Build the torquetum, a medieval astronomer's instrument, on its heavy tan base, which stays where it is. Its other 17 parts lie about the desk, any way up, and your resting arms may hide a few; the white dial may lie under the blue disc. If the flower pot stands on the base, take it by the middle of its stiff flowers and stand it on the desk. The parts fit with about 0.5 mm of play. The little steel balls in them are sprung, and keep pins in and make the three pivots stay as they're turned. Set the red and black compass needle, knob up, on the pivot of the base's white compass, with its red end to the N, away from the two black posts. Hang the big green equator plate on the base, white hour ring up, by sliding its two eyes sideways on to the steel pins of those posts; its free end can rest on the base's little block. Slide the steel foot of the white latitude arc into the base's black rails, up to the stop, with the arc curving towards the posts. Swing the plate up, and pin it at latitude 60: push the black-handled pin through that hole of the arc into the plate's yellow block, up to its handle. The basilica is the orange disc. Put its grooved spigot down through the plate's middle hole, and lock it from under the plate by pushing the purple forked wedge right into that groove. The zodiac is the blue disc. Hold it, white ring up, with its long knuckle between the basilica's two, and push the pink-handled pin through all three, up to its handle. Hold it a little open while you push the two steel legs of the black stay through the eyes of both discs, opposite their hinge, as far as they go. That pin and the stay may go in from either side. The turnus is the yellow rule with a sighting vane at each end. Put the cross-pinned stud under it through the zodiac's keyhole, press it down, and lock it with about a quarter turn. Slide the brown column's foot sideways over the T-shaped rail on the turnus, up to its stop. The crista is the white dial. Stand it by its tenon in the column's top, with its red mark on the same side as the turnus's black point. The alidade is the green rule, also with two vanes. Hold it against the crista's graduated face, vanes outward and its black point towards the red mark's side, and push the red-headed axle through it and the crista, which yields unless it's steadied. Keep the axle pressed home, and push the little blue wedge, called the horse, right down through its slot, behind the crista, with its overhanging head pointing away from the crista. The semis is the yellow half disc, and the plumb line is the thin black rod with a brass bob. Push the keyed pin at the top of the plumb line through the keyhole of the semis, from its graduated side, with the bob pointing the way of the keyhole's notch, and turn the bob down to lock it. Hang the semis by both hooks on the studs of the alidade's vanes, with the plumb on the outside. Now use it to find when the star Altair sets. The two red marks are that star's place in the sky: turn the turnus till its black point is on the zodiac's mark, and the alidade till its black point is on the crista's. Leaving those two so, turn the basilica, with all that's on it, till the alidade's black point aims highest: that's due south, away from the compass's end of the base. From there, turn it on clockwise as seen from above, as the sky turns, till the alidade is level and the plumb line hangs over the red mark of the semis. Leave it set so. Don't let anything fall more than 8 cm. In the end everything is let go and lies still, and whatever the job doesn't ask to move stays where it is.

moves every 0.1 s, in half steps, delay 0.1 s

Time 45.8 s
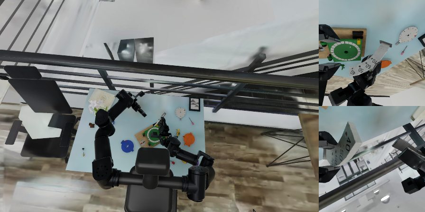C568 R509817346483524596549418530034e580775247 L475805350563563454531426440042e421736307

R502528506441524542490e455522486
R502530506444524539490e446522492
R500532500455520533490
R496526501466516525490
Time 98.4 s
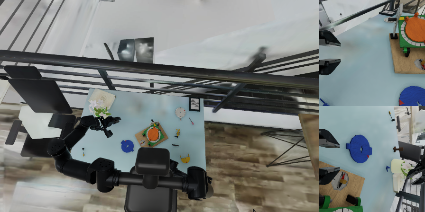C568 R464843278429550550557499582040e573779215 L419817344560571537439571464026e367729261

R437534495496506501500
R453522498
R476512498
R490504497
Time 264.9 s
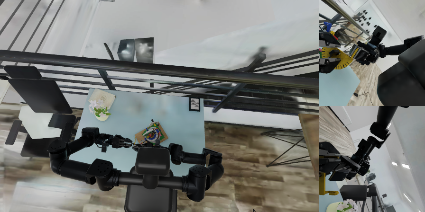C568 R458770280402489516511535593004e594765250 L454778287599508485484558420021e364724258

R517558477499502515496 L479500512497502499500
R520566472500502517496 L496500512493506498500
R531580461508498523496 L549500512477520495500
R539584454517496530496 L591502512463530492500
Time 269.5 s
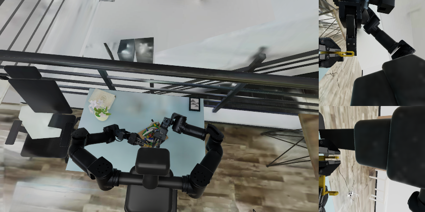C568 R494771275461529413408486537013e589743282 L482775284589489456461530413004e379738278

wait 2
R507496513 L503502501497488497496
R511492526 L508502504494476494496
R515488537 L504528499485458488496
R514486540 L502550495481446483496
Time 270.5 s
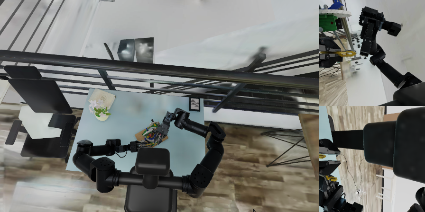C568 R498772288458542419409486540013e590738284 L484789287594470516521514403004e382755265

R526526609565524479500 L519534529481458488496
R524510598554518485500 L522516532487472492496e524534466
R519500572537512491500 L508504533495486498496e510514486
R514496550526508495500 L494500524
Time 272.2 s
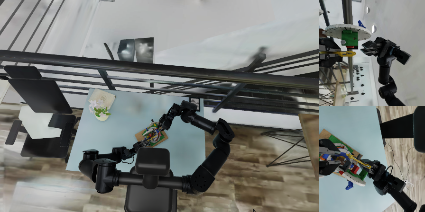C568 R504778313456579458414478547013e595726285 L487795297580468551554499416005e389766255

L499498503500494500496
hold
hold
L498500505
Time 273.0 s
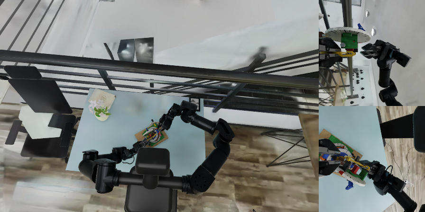C568 R504778313456579458414478547013e595726285 L486795298578467554557499418005e388766254

L494502500
L496502501500504500496
L499502503500506500496
L497500503500506500496
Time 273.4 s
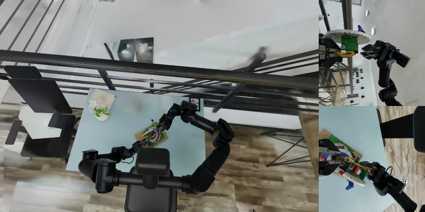C568 R504778313456579458414478547013e595726285 L485795299578467553556499417005e388766255

L499500503500506500496
L499502503500506500496
L498502505501506502496
L498500505501506502496
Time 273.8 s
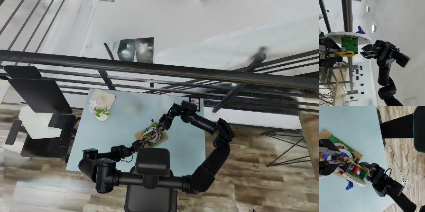C568 R504778313456579458414478547013e595726285 L484795299580467550553499415005e388765256

L496500506500506500496
L496500508500506500496
L496502508503506501496
L498500505
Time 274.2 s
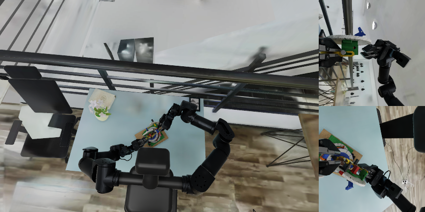C568 R504778313456579458414478547013e595726285 L484795301582468547549499413005e388765258

hold
hold
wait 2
L500504500
L501508502
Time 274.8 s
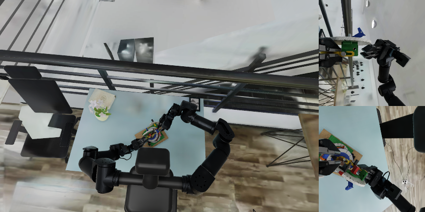C568 R504778313456579458414478547013e595726285 L483796301583467545548500412005e389765259

L501512502
L502514499
L502514499
L501514497
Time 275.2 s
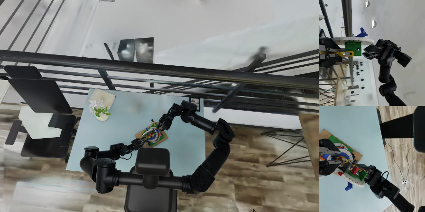C568 R504778313456579458414478547013e595726285 L484798302583467545548501412005e390766259

L501508497500500500514
L501504497500500500508
L499502498499500498505
hold
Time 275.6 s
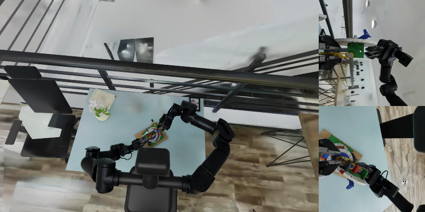C568 R504778313456579458414478547013e595726285 L484799301583467545548500412012e391767259

hold
hold
hold
hold
hold
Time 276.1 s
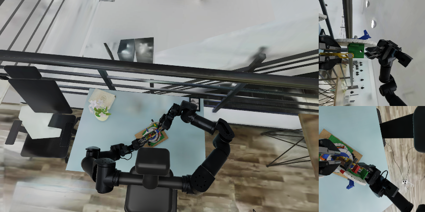C568 R504778313456579458414478547013e596726284 L484799301583467545548500412012e392767259

hold
R506494504497506510500 L489504493
R512486509494512519500 L479508488
R518494502489528536508 L471514483
R516504490485538548508 L467516484
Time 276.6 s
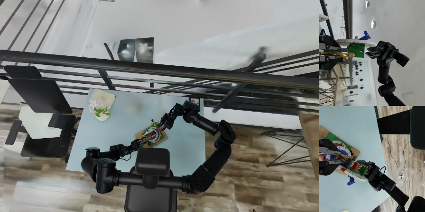C568 R505775313445573459420470552014e599728281 L481800300582466545548499412012e391767258

R515524471478548550522 L462520490497496510500
R508534463476552551518 L462524495493494515500
R503544454474556547529 L451534499479490535500
R500550453475560543520 L444546499466486553500e397396473
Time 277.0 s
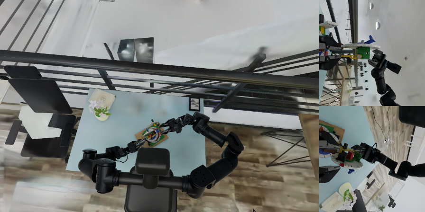C568 R505777311412542478459454579038e609734264 L474805298584477549551500414012e386763255

R494556449473562537523 L440530486467488550500e404386470
R492560448472564534514 L452514473470492541500
R486562450472566527525e508536421 L466506476478496529500
R482566451472568523519e498544429 L476498481486498520500
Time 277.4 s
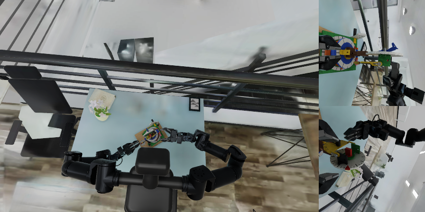C568 R504784306402517514506461592063e615739250 L465813295582514556557499418012e370745251

R474568458473572518516 L490496491493498511500
R469572462471572515507 L497496497
R458572471474568509500
R449578482473566503500
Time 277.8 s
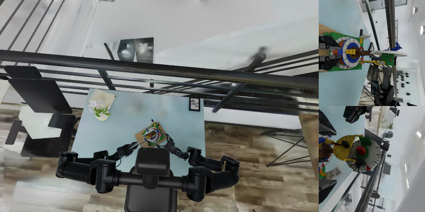C568 R501799302425513565563480575085e610751238 L462813292579525556558499418012e367738249

R444568499479552501500
R445558511483540500500
R463540522491526499500
R469522515496514499500e452538492
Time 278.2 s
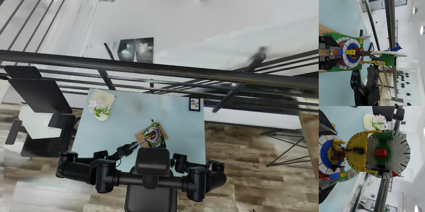C568 R494812303451523584584487552085e597766236 L462813293579525556558499419012e367738250

R486514509497506499500e475518490
R494504502
hold
hold
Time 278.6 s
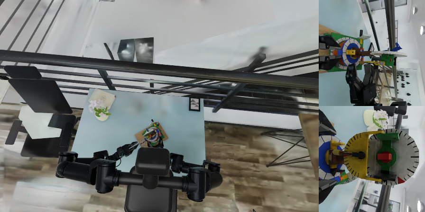C568 R490815305456524587587488547085e592771235 L462812293579525556558499419012e367738250

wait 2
R493506511
R487510522
R482508534
R481506536
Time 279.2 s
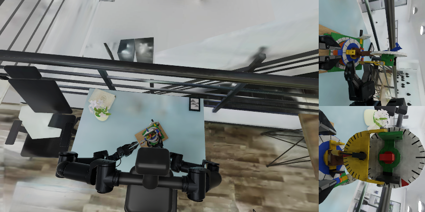C568 R489816306456525586587488548085e590771235 L462812293579525556558499419012e367738250

R485504531
R489504523
R494502513502500499460
R498500507502500499460
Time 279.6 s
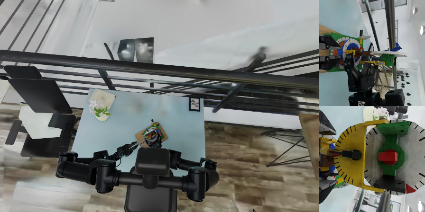C568 R486817312456525587587488547080e587773238 L462812293579525556558499419012e367738250

R499498503500500500460
R499498503500500500460
R499498503500500500460
R498498501500500500460
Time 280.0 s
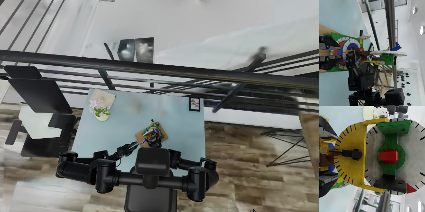C568 R486817312456525587587488547070e587773239 L462812293579525556558499419012e367738250

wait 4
R498498501500494500490
R498500501499488498490
R500500500499484498490
R500500500497482499490
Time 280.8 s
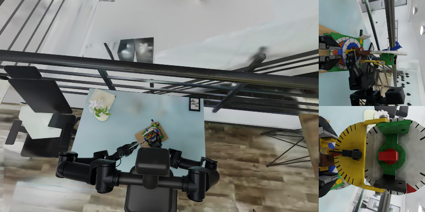C568 R486817313452525584585488552070e588772240 L462812293579525556558499419012e367738250

R502500499497482499490
R501498497499482498490
R499498498499482498490
R500500500498482501490
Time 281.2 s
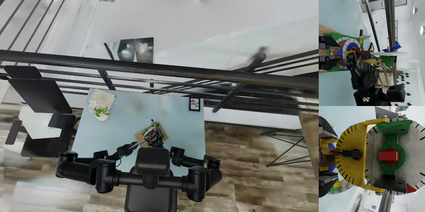C568 R486818312442527577577488563070e592769242 L462812293579525556558499419012e367738250

R500498500498482501490
R502500499499484498490
R499500498499484498490
R499500498497482499490
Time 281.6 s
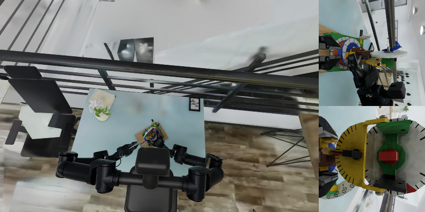C568 R485818312433528569569489572070e595766244 L462812293579525556558499419012e367738250

R502500499497482499490
R502500499499482498490
R500500500499482498490
R500500500499484498490
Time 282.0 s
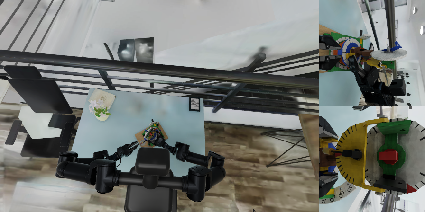C568 R485818312425530559559489580070e597764247 L462812293579525556558499419012e367738250

R500500500500484500490
R501498497498482501490
R501500497497484499490
R500500500499486498490
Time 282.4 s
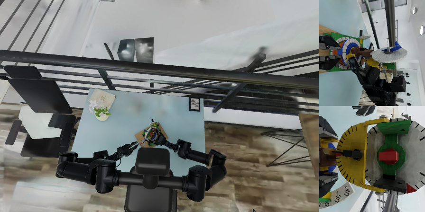C568 R485818312419531550549490587070e598762249 L462812293579525556558499419012e367738250

R500500500500492500490
hold
hold
hold
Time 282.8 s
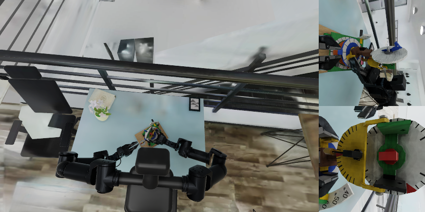C568 R485818312417531546545490589070e598761250 L462812293579525556558499419012e367738250

hold
R500500500500498500514
R500500500500500500512
R500500500500500500511
hold
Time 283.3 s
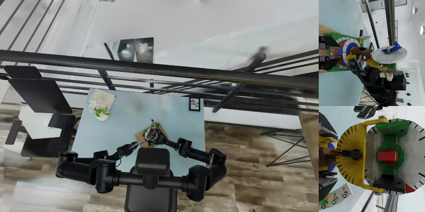C568 R485817312416531545545490589080e598761250 L462812293579525556558499419012e367738250

hold
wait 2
R514496493
R525492487
R534490482
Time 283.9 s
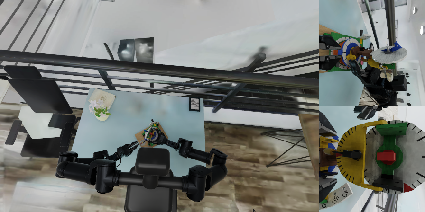C568 R486817311416531545544490589081e600760250 L462812293579525556558499419012e367738250

R535490479
R544474474501500504500
R551460469503500508500
R531422474505500520500
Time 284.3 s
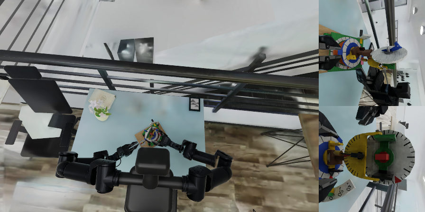C568 R494812307416529545545490589081e605755246 L462812293579525556558499419012e367738250

R507388485506498530500
R491384493508498527500
R490402497507500519500
R493428498504500511500e508492487
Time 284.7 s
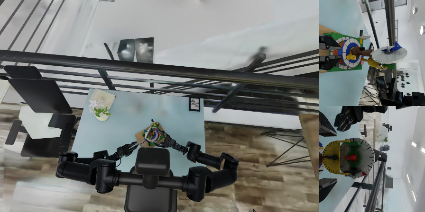C568 R495792304412512545545495589081e611750242 L462812293579525556558499419012e367738250

R496450501503500508500e506494487
R500478500
R502494499
hold
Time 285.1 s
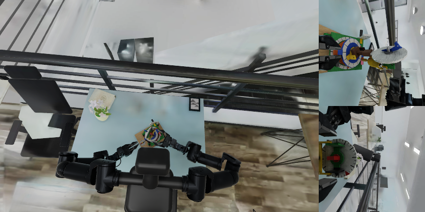C568 R494783304411507545545496589081e612748240 L462812293579525556558499419012e367738250

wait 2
R488500508
R474502516
R466500518
R468500518
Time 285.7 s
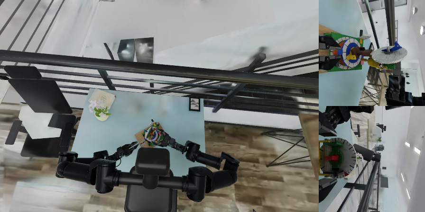C568 R491784305411507545545496589081e610750242 L462812293579525556558499419012e367738250

R472500516
R476498515
R486498509501500502460
R496498506501500502460
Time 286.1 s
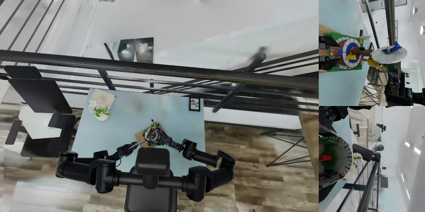C568 R486784308411507545545496589076e607754245 L462812293579525556558499419012e367738250

R499500503500500500460
R499500503500500500460
R498500501500500500460
R500500500502500499460
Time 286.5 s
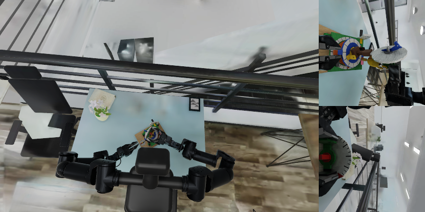C568 R486784308411506545545496589068e607754245 L462812293579525556558499419012e367738250

hold
hold
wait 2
R500500500506500498490
R498500501511500494490
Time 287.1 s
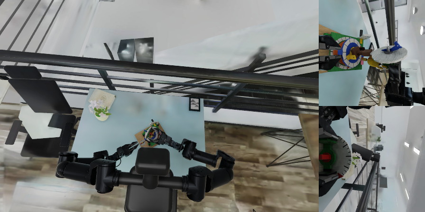C568 R486784308411506545545494589068e607754245 L462812293579525556558499419012e367738250

R497502499513500493490
R497500499514498493490
R499500496514498493490
R499500498514500493490
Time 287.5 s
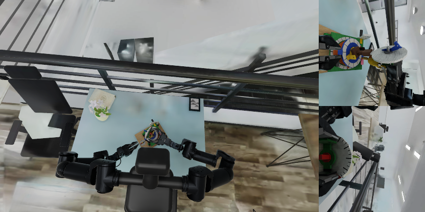C568 R485784308411506545544484588068e607754245 L462812293579525556558499419012e367738250

R499502498514500493490
R497500499514498493490
R497500499514498493490
R500502500514500493490
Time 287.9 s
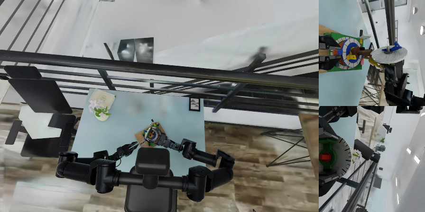C568 R485784307411506545542472586068e607754245 L462812293579525556558499419012e367738250

R499502498514500493490
R499502498514500491490
R499502498514498491490
R499500498514498493490
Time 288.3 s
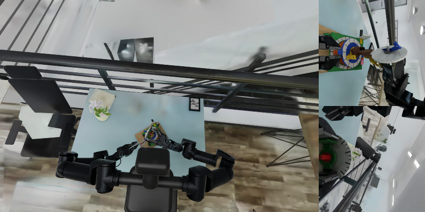C568 R485784307411506546540462583068e607754246 L462812293579525556558499419012e367738250

R500502500514500493490
R500502500514500493490
R499502498514498493490
R499502498514498493490
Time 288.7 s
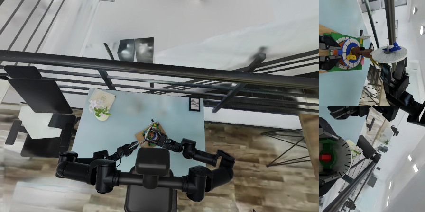C568 R485784306411506545537450578068e607754246 L462812293579525556558499419012e367738250

R500502500513500493490
R500502500510500492490
R500502500507500495490
hold
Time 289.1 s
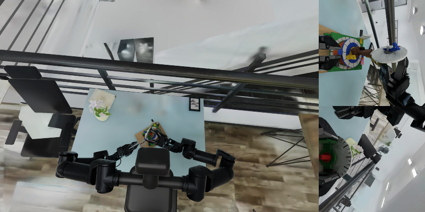C568 R485785306411506545534442574068e607753246 L462812293579525556558499419012e367738250

hold
hold
hold
R500500500500500500514
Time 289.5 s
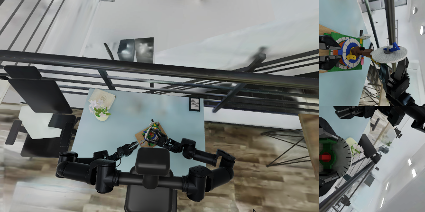C568 R485785306411506545534441574068e607753246 L462812293579525556558499419012e367738250

R500500500500500500512
R500500500500500500511
hold
hold
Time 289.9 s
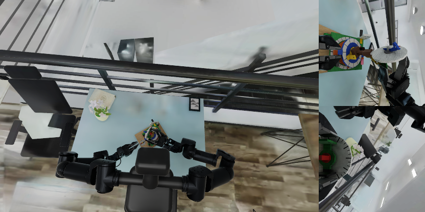C568 R485785306411506545534441574079e607753246 L462812293579525556558499419012e367738250

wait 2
R511500494 L501494510490494491500
R521498488 L504488522481488483500
R530500483 L527486516464486466500
R534500482 L547484507452484454500
